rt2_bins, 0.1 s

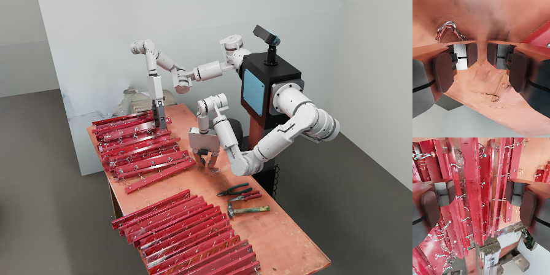R 514 -255 176, 3 43 -90, -2 90 43, 101. L 318 -32 13, -14 -21 -97, 83 -56 0, 27. Camera 871 1474 1298, -28 -78 -56, -94 34 0

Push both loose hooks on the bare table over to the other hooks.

0 128 128 128 128 128 128 0 126 123 128 125 130 133 189
